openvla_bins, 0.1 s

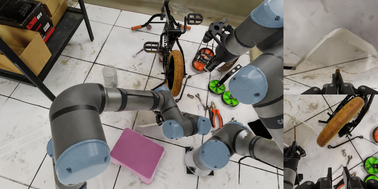R 268 -110 695, -14 26 96, 71 -64 28, 21. L 83 103 952, -54 -8 84, -66 66 -36, 5. Camera 978, 2 -47 -88

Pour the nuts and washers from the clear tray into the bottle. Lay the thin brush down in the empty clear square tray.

128 128 128 128 128 128 64 128 129 130 128 128 128 0
